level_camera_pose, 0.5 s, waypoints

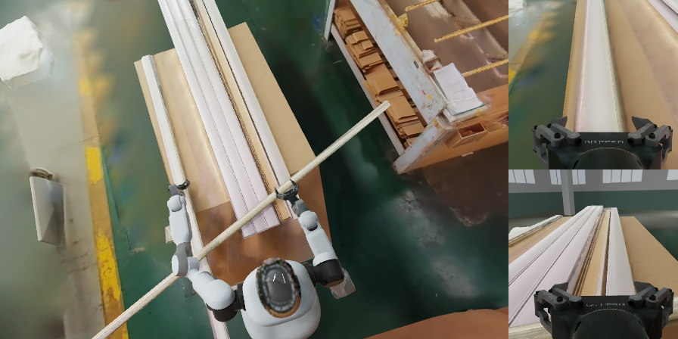R 68 1608 577, -43 31 85, 89 0 45, 102. L -596 1718 639, -25 66 71, 94 0 33, 101. Camera 1750, -6 92 38, 100 6 0
R517902394457531585589500545102 L351930410475566571594500533101

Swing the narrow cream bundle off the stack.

R517896394457531585589500545102 L376908399495564577600499508072
